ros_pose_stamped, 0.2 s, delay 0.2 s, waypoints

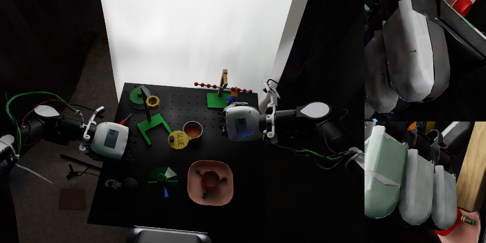R 532 -163 87, 22 0 -98, 7 -100 2, 17, tips 39 93 68, 39 51 73, 24 75 5, 40 72 -8, 55 71 -20. L 416 200 17, -26 0 -97, -2 -100 1, 58, tips 16 -113 82, 16 -29 86, 14 -73 18, 31 -74 7, 48 -74 -3. Camera 138 -16 740, 51 3 -86, 7 -100 1
right_pose: {position: {x: 0.5324, y: -0.1633, z: 0.0870}, orientation: {x: 0.993, y: 0.037, z: 0.111, w: 0.005}}
right_gripper: {position: 0.0166}
right_thumb: {thumb_x: 0.0388, thumb_y: 0.0926, thumb_z: 0.0684}
right_index: {index_x: 0.0394, index_y: 0.0505, index_z: 0.0730}
right_middle: {middle_x: 0.0241, middle_y: 0.0747, middle_z: 0.0054}
right_ring: {ring_x: 0.0399, ring_y: 0.0722, ring_z: -0.0078}
right_little: {little_x: 0.0552, little_y: 0.0705, little_z: -0.0196}
left_pose: {position: {x: 0.4156, y: 0.1998, z: 0.0166}, orientation: {x: 0.991, y: -0.009, z: -0.131, w: 0.002}}
left_gripper: {position: 0.0582}
left_thumb: {thumb_x: 0.0160, thumb_y: -0.1134, thumb_z: 0.0825}
left_index: {index_x: 0.0161, index_y: -0.0295, index_z: 0.0855}
left_middle: {middle_x: 0.0143, middle_y: -0.0732, middle_z: 0.0177}
left_ring: {ring_x: 0.0308, ring_y: -0.0735, ring_z: 0.0073}
left_little: {little_x: 0.0478, little_y: -0.0737, little_z: -0.0029}

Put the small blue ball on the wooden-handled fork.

right_pose: {position: {x: 0.5326, y: -0.1623, z: 0.0872}, orientation: {x: 0.993, y: 0.032, z: 0.110, w: 0.003}}
right_gripper: {position: 0.0000}
right_thumb: {thumb_x: 0.0390, thumb_y: 0.0925, thumb_z: 0.0683}
right_index: {index_x: 0.0394, index_y: 0.0504, index_z: 0.0730}
left_pose: {position: {x: 0.4141, y: 0.2015, z: 0.0154}, orientation: {x: 0.992, y: -0.003, z: -0.124, w: -0.001}}
left_gripper: {position: 0.0000}
left_thumb: {thumb_x: 0.0185, thumb_y: -0.0986, thumb_z: 0.0804}
left_index: {index_x: 0.0175, index_y: -0.0437, index_z: 0.0826}
